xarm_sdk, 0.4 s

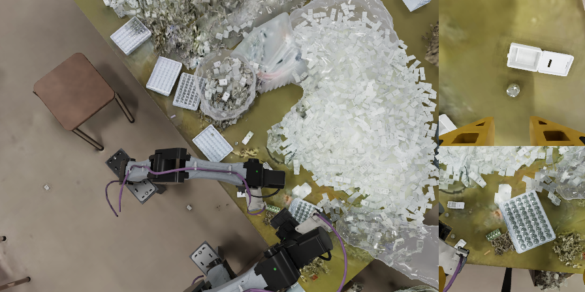R 276 -273 321, 51 1 -86, 1 -100 -1, 93. L 290 -87 57, 1 -4 -100, -87 49 -3, 20. Camera 136 -95 1357, 13 14 -98, 73 -69 0
right.set_servo_cartesian([276.2, -272.5, 320.8, -179.4, -30.7, 0.1])
right.set_gripper_position(850)
left.set_servo_cartesian([289.9, -86.8, 57.2, -178.1, -1.8, -119.4])
left.set_gripper_position(185)

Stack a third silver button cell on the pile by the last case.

right.set_servo_cartesian([276.1, -272.4, 320.8, -179.4, -30.7, 0.1])
left.set_servo_cartesian([309.2, -49.3, 155.5, -177.6, -13.9, -102.1])
left.set_gripper_position(179)
